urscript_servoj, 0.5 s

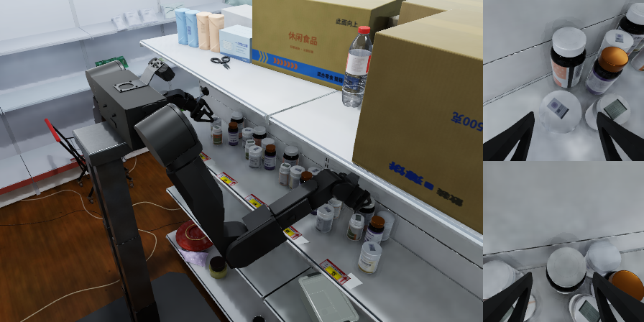R joints -19 23 -14 -91 -19 3 60, 524 -429 133, 79 -14 -59, -17 -98 0, 65. L joints 7 -40 5 90 47 -33 -48, 460 353 104, 70 -41 -59, -50 -86 1, 67. Camera -298 -921 870, 49 67 -56, 81 -59 0
servoj([-0.3311, 0.3939, -0.2371, -1.5815, -0.3318, 0.0599, 1.0537]) # right
rq_move(88) # right
servoj([0.1289, -0.7003, 0.0830, 1.5651, 0.8136, -0.5800, -0.8438]) # left
rq_move(83) # left

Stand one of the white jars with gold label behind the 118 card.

servoj([-0.3353, 0.3980, -0.2371, -1.5645, -0.3341, 0.0641, 1.0459]) # right
rq_move(87) # right
servoj([0.1402, -0.7119, 0.0745, 1.5411, 0.8180, -0.5879, -0.8452]) # left
rq_move(80) # left
